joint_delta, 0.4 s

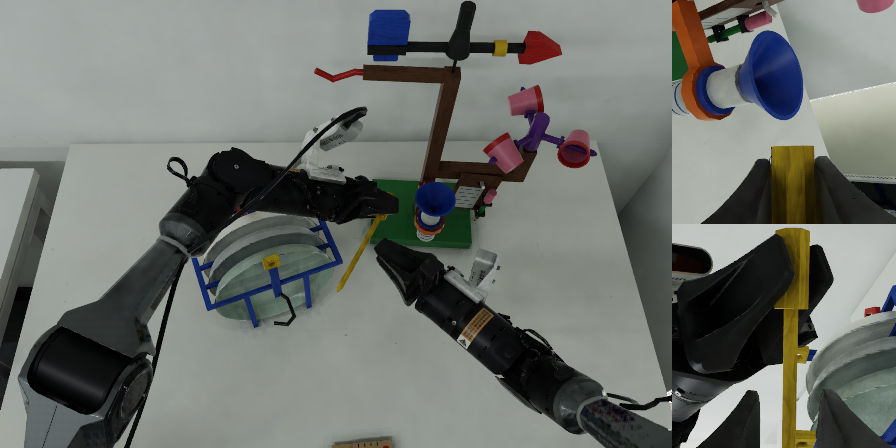R joints 24 86 -30 -26 -52 102, 332 -62 229, 70 71 -5, 2 -10 -100, 23. L joints -24 115 -98 -67 55 19, 406 -60 231, 14 -87 -48, -33 -50 80, 15. Camera -12 5 912, 50 0 -87, 0 -100 0

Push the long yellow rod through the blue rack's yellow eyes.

R482474532480487513501 L500500500500500500490
